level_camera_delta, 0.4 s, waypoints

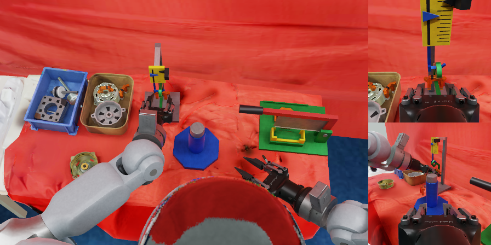R 150 981 391, -70 33 63, 67 0 75, 35. L -67 1020 620, 10 47 88, 99 0 -12, 45. Camera 1107, 0 89 46, 100 0 0

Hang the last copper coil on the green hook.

R500500500500500500499 L495498396500505499501
